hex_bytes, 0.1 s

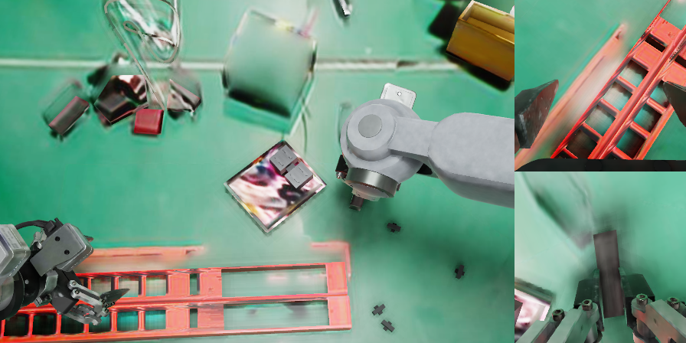R 164 971 365, 7 98 19, 94 0 -33, 18. L -200 875 214, 45 82 34, 62 -1 -79, 88. Camera 991, 0 93 37, 100 0 0

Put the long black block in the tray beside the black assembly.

80F7F77DF800800800FFF800800800800800800000
